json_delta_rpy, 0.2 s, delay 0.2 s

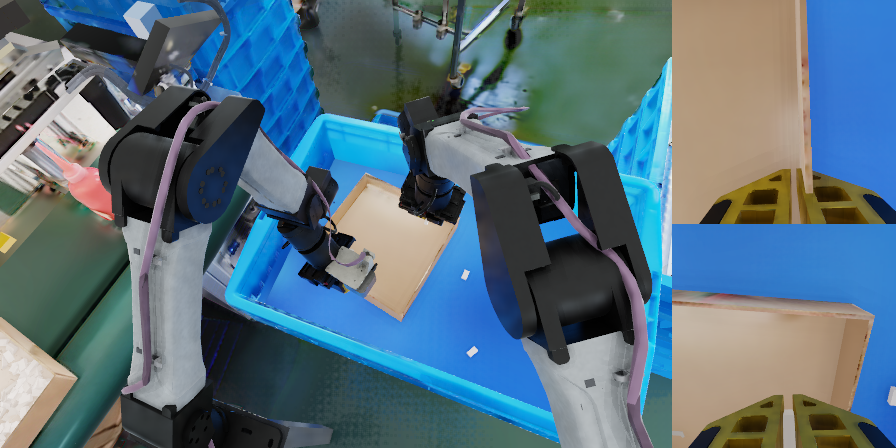R 432 26 92, 10 4 -99, -18 -98 -5, 4. L 290 141 38, -14 -44 -89, -96 29 1, 2. Camera 80 -20 744, 40 28 -87, 30 -94 -16

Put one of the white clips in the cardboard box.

{"right": {"position": {"x": -1.7, "y": 1.4, "z": -24.1}, "rotation": {"roll": -0.3, "pitch": 0.6, "yaw": 0.0}, "grip": 0.01}, "left": {"grip": 0.02}}
